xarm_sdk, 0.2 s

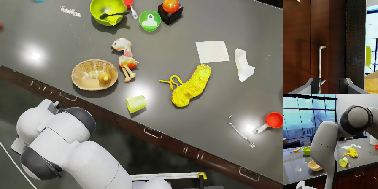R 464 394 -47, 82 -43 -38, 34 -16 93, 24. Camera 146 -22 1004, 31 -2 -95, -8 -100 0
arm.set_servo_cartesian([464.5, 394.4, -46.8, 112.1, 0.7, 62.4])
arm.set_gripper_position(262)

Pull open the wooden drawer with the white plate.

arm.set_servo_cartesian([479.9, 387.1, -74.8, 111.9, 0.3, 62.8])
arm.set_gripper_position(294)
